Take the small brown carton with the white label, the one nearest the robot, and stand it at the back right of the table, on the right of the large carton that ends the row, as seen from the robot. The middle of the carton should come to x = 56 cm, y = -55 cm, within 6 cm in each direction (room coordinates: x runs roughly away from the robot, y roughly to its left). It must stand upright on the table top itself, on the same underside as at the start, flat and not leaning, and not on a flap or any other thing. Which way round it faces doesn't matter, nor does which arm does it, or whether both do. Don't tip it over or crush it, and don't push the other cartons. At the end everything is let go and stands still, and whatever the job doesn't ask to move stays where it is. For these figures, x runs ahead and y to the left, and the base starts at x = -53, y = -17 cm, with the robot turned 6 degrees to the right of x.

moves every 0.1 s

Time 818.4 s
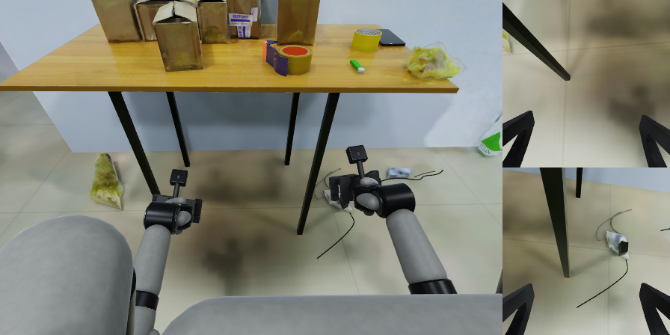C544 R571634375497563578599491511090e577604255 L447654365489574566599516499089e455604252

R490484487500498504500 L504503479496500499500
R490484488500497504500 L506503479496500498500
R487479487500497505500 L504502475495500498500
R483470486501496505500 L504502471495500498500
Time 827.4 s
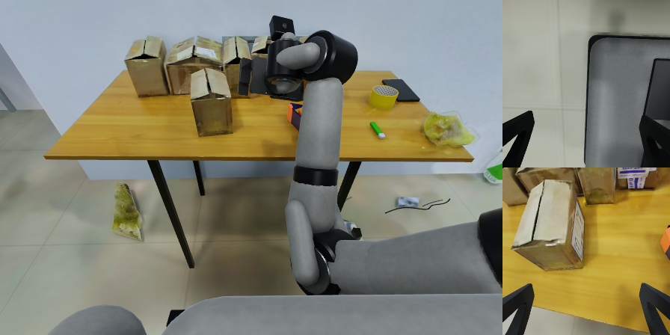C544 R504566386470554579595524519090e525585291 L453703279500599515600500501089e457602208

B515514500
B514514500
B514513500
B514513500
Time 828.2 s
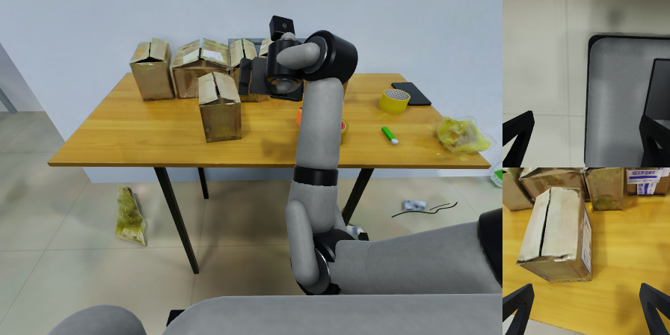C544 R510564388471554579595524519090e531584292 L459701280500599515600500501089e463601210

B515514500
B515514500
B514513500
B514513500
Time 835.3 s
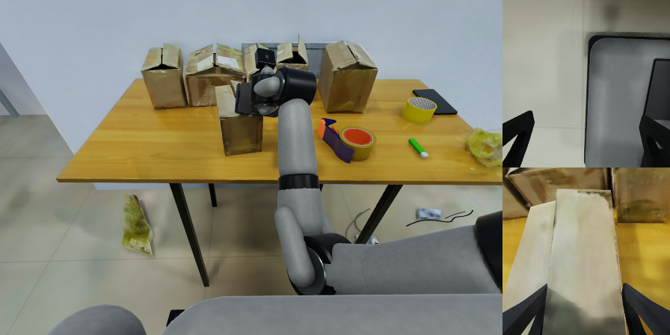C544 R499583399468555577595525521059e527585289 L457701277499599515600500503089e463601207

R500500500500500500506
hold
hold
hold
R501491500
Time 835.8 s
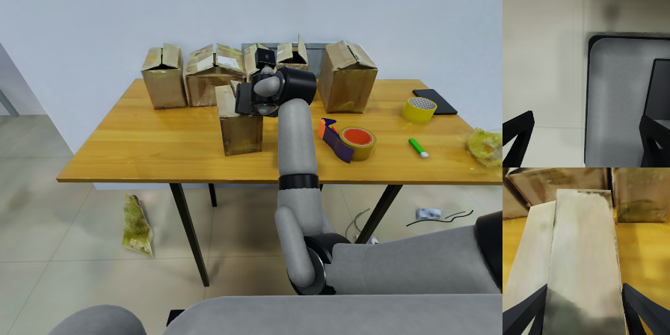C544 R499583398468556577595525521059e527584290 L457701277499599515600500503089e463601207

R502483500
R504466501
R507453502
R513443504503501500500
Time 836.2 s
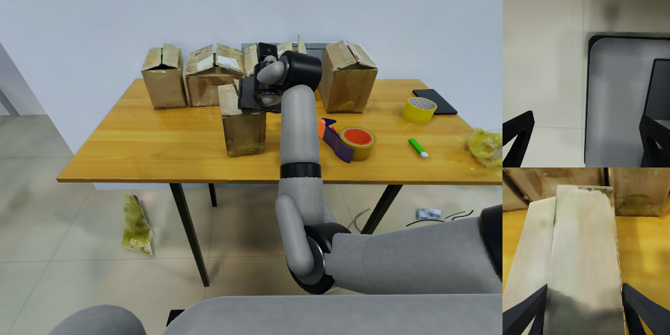C544 R502578397469561573595523520059e527581293 L457701277499599515600500503089e463601207

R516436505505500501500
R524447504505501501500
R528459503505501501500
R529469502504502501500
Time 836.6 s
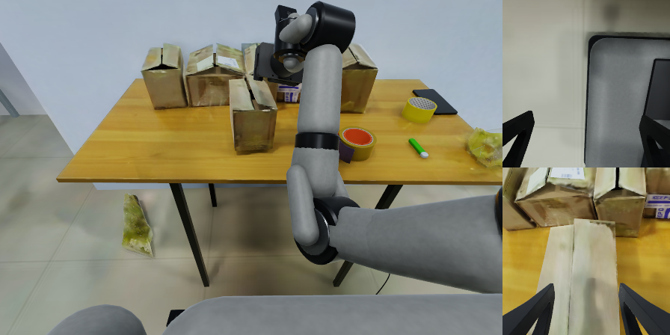C544 R510563398469559575595525520054e529575299 L457701277499599515600500503089e463601207

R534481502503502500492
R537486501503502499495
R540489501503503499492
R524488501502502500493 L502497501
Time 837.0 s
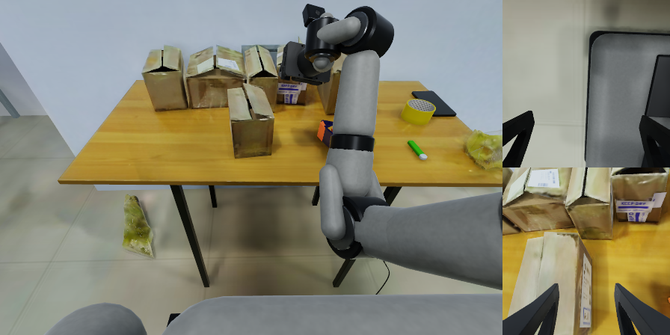C544 R524563398472558576596524517047e541577301 L457704276499599514600500503089e462601208

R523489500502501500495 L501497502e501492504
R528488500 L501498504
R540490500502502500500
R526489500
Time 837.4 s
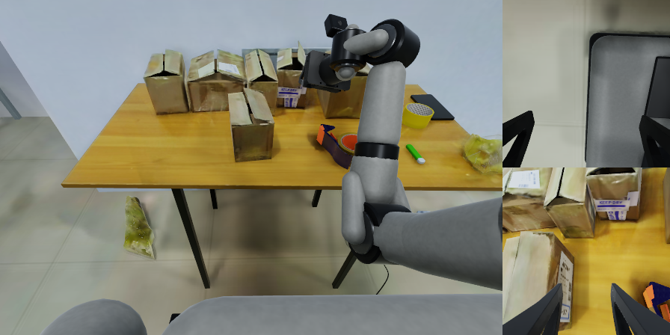C544 R533569400474559576596525514041e547582303 L453708280499599514600501502089e458603213

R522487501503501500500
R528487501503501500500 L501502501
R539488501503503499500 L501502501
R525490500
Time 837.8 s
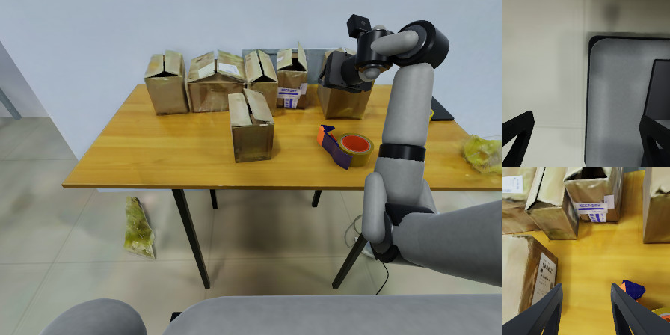C544 R547569400476559577596524511041e556582302 L453708281499599515600500502089e458604213

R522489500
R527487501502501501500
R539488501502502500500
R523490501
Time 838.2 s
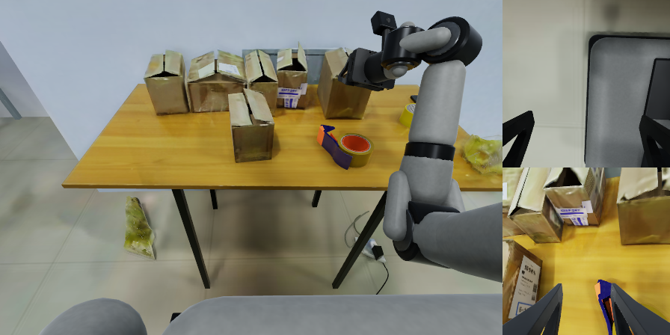C544 R559567400478558578597524509041e564581302 L453708280499599515600500502089e458604213

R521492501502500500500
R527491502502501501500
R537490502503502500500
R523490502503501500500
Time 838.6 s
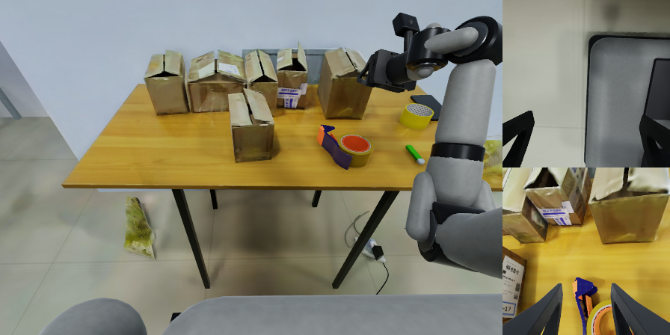C544 R570568400480559578597523507041e572580300 L453708280499599515600500502089e458604213

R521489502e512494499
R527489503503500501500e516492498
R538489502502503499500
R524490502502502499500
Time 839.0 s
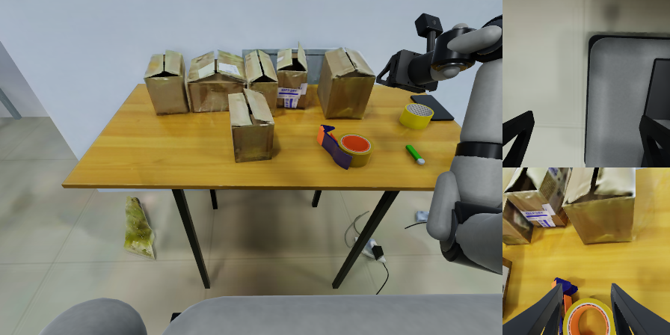C544 R582568399482559578597523505041e579578299 L453708280499599515600500502089e458604213

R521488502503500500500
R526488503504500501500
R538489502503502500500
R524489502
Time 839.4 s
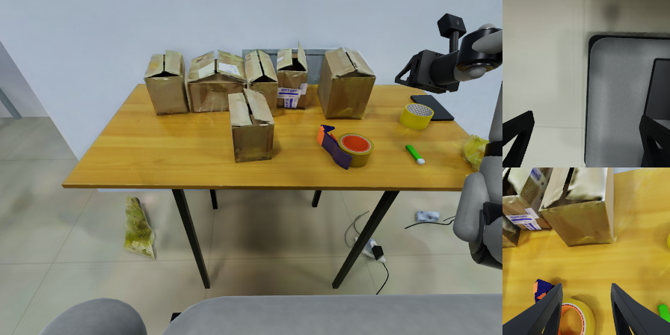C544 R593568399483559579597524503041e587575296 L453708280499599515600500502089e458604213

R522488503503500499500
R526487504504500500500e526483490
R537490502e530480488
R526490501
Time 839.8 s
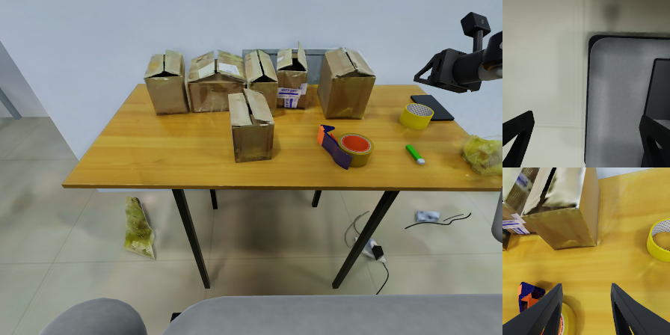C544 R605567399484559579597524502041e595570293 L453708280499599515600500502089e458604213

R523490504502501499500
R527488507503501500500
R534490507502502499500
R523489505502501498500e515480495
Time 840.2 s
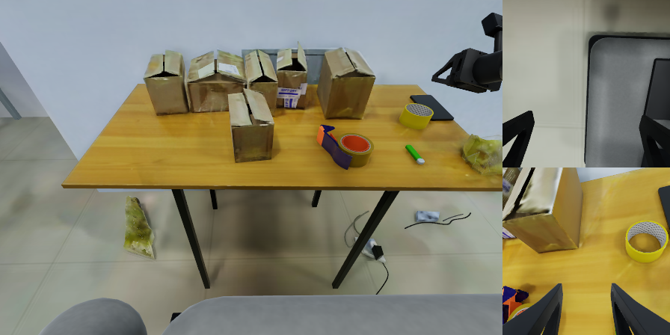C544 R616568400485559580597525500041e600564291 L453708280499599515600500502089e458604213

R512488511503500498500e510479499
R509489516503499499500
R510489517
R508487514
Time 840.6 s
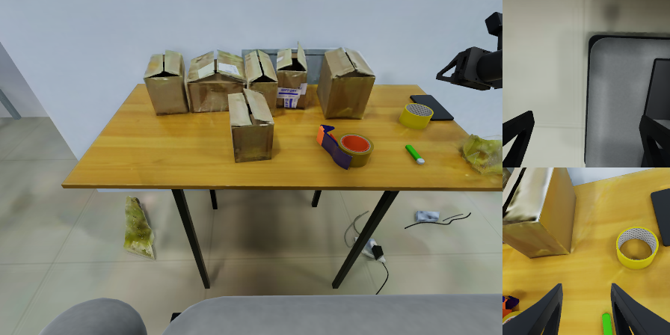C544 R620568405486559579597524500041e603557292 L453708280499599515600500502089e458604213

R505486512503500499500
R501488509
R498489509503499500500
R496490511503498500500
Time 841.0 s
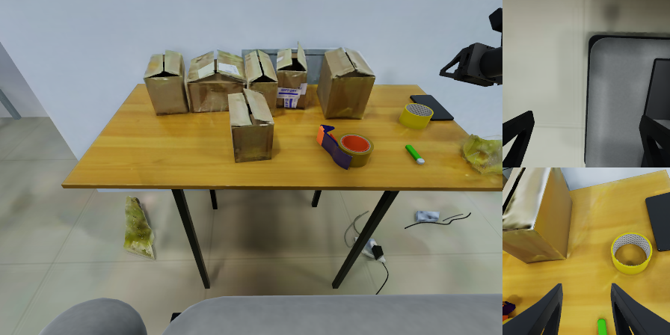C544 R623567407487559580597524498041e602554293 L453708280499599515600500502089e458604213

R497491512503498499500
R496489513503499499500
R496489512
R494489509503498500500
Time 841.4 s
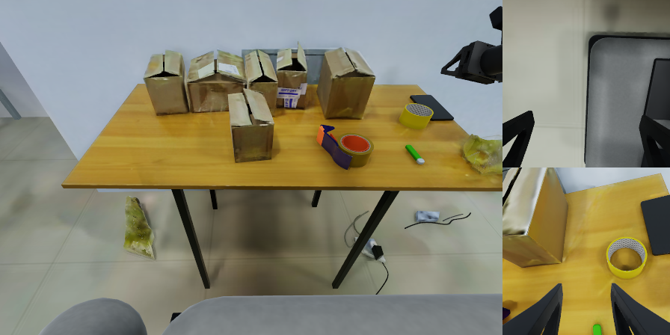C544 R624567409488559580597523498041e602551295 L453708280499599515600500502089e458604213

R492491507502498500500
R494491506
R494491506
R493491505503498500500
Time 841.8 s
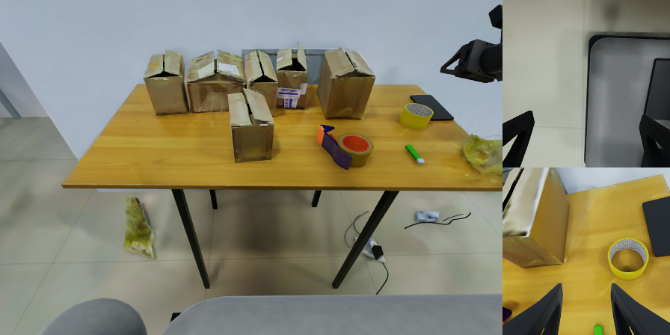C544 R624566410488559580597523498041e601550295 L453708280499599515600500502089e458604213

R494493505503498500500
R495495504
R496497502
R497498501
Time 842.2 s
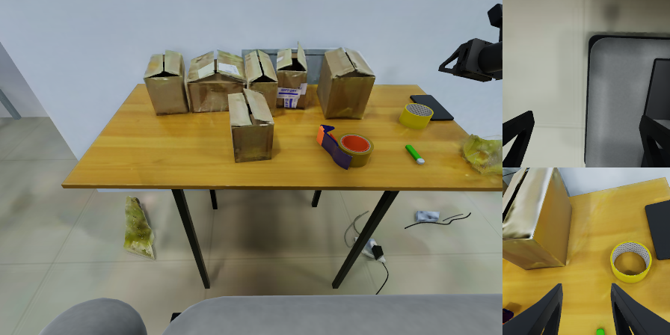C544 R623566410487558581597524499041e601550296 L453708280499599515600500502089e458604213

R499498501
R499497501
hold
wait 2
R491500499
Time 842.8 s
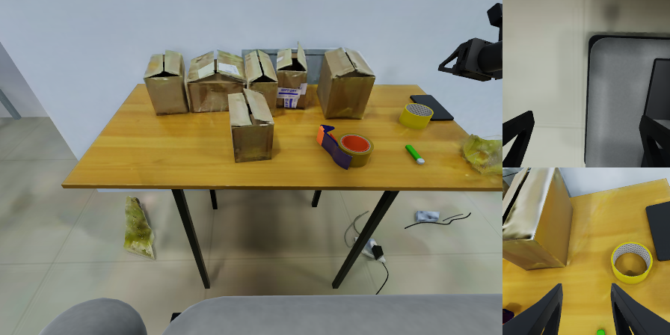C544 R623565411487557581597523500041e601551296 L453708280499599515600500502089e458604213

R481500498
R470503497499499500506
R466510495498498501506
R464509495
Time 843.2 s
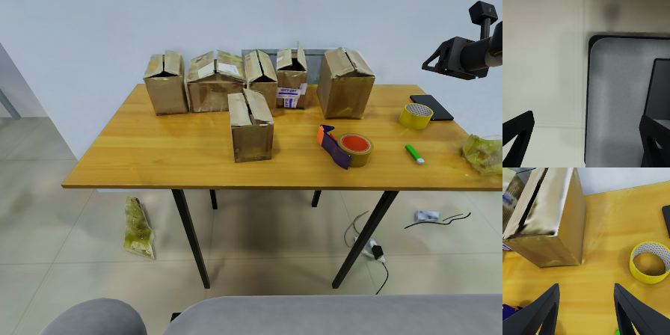C544 R611564410485557581597522502046e598557296 L453708280499599515600500502089e458604213

R464506495500499501506
R463506495499499500506
R462507495499498501500
R474505497
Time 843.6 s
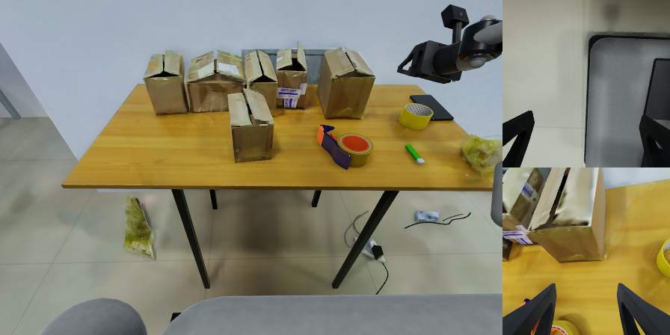C544 R596566408483557581597523504051e593566297 L453708280499599515600500502089e458604213

R475505496500499501506
R471505495499500500506
R461505495
R472505497
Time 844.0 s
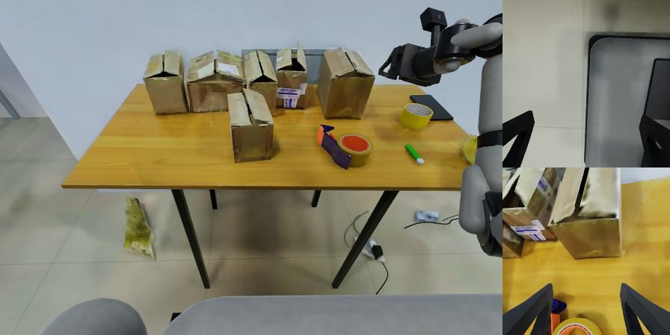C544 R584567407483557581597523505057e586572299 L453708280499599515600500502089e458604213

R473505497500498501506
R469506496499498500506
R461507495e468516506
R471505496e471513505
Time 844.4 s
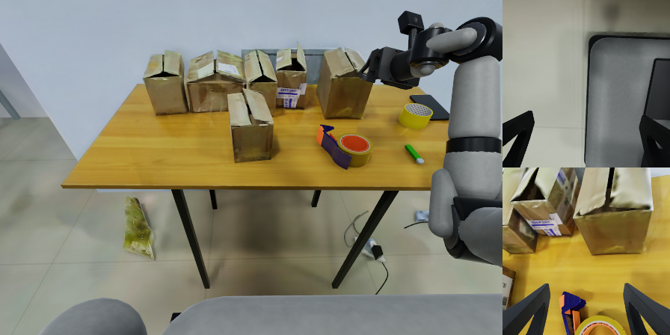C544 R574568406481557580597523506062e578576300 L453708280499599515600500502089e458604213

R472504497500499501506
R468505496500498500506
R463506495
R473505496e471508502
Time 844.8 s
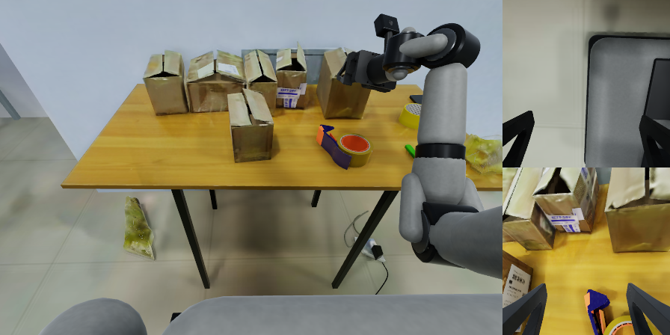C544 R560569404479556580597523509068e568580301 L453708280499599515600500502089e458604213

R475504496499499500506e469507502
R468504496499498501506
R461505495
R473505496
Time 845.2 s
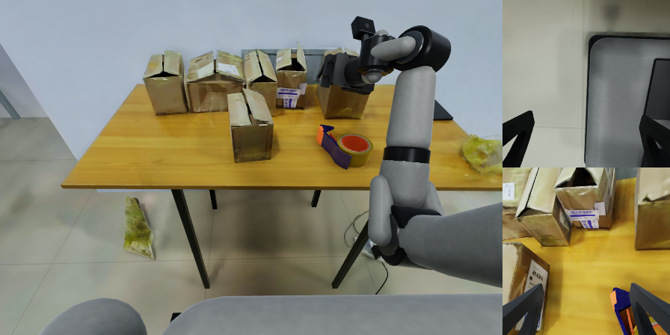C544 R548570403477556580597524511073e558583302 L453708280499599515600500502089e458604213

R476505496499500500506
R472505496499500499506
R463505495e468504496
R475503497500499500500e473502496
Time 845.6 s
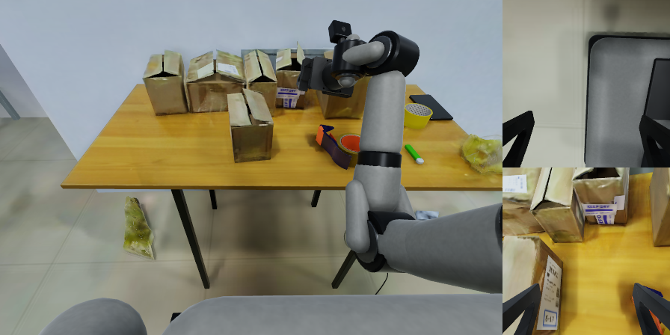C544 R535571402477557579597522512078e548584301 L453708280499599515600500502089e458604213

R474503496499498502506
R470504495499499501506
R462506494
R475505497499500500500
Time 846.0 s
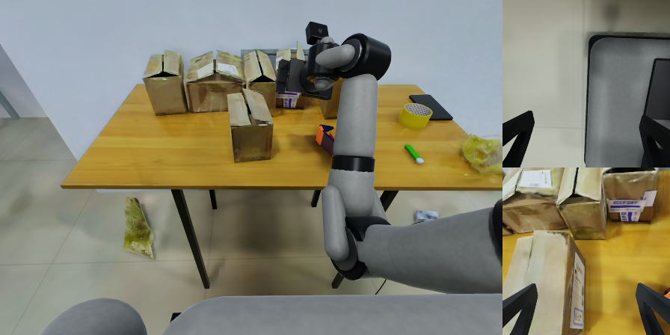C544 R522571400474556579596524515084e539585299 L453708280499599515600500502089e458604213

R478508498499500500506
R474512498499500499506
R466515497498498500500e474501490
R481511499e478499492
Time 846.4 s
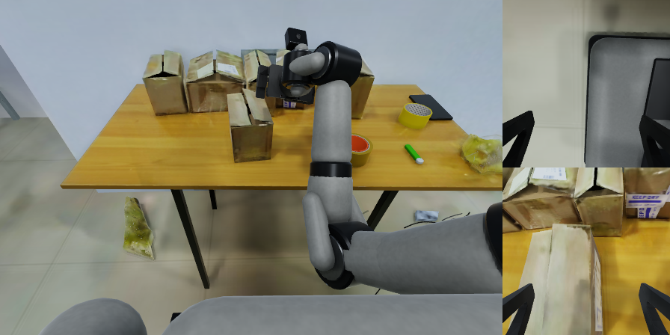C544 R513574399474556579596523516089e532586296 L453708280499599515600500502089e458604213

R487512499
R488516500
R488520500
R493517500
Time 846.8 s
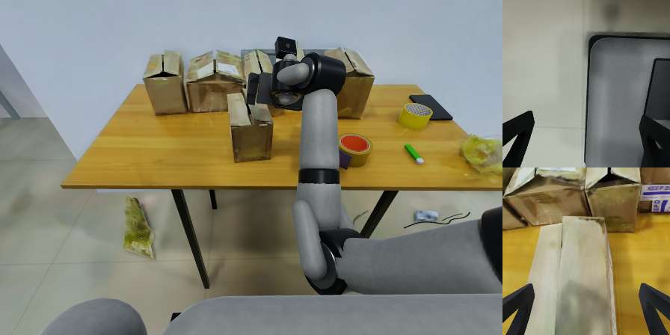C544 R508578399472556578596524517089e529586294 L453708280499599515600500502089e458604213

R495511500
R497510500
R498511501e493501495
R499512501e492501494
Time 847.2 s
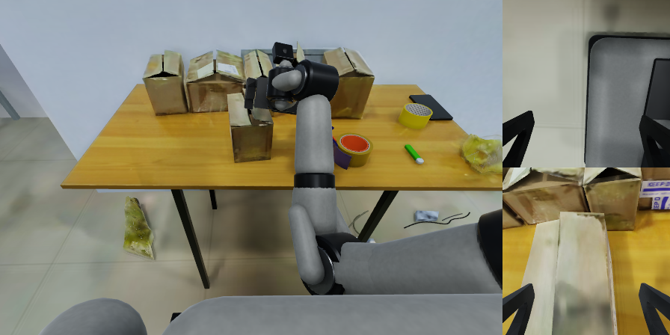C544 R507581400474556579596523516089e528587293 L453708280499599515600500502089e458604213

R495511500
R496509500
R498508500
R499506499
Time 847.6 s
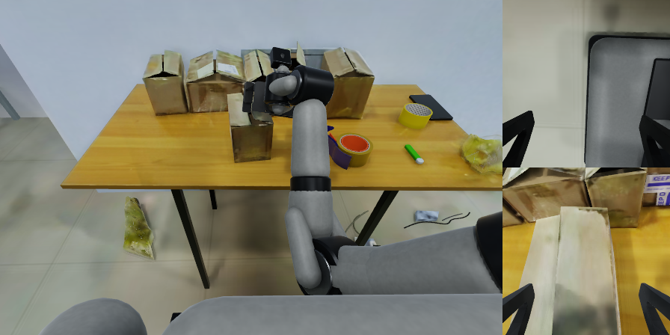C544 R506584400473556578596524516089e527588292 L453708280499599515600500502089e458604213

R499504499
R500504499
R500503500
R500503500
R500503500
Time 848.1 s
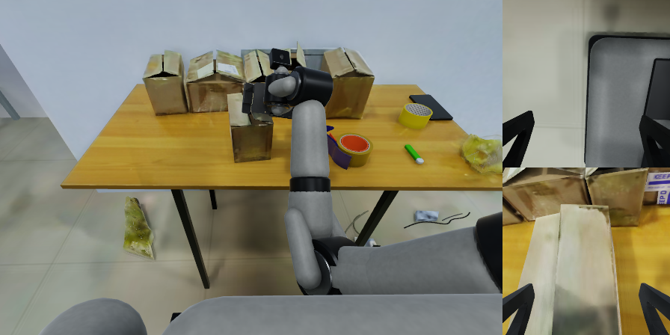C544 R505584400473557578596524516089e527588291 L453708280499599515600500502089e458604213

hold
hold
hold
R500505502
R500509504501499499500
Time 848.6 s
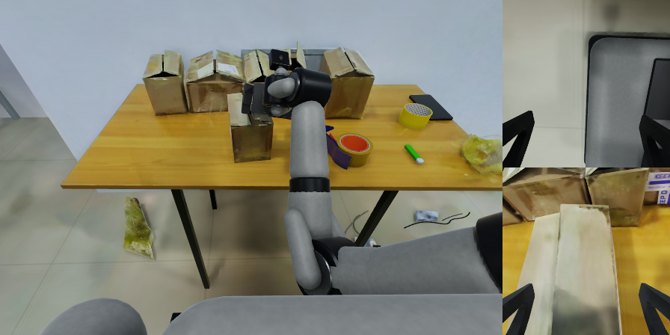C544 R505585401473556578596524516089e527588291 L453708280499599515600500502089e458604213

R499511504
R501510503
R501510503499499500500
R502508502
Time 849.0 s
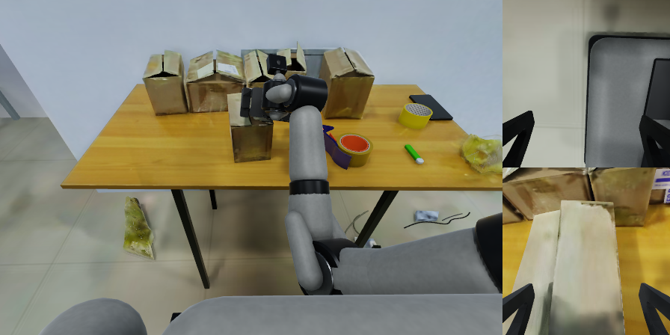C544 R504588402472556578595524518089e527588291 L453708280499599515600500502089e458604213

R502507502
R501505503
R501507503500499499500
R501505502
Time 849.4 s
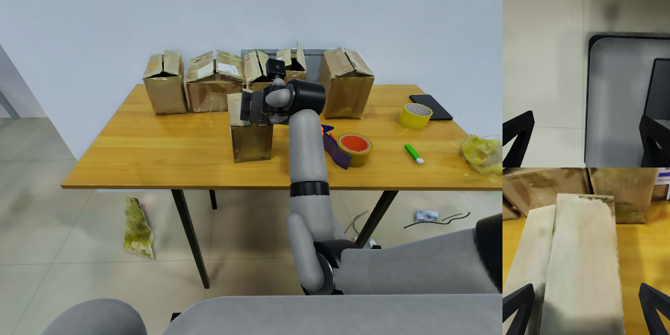C544 R504591403471556578595524518089e528589291 L453708280499599515600500502089e458604213

R502502501500499500495
R503502500500500500495
R503502500499500499490
R504502500499501499490
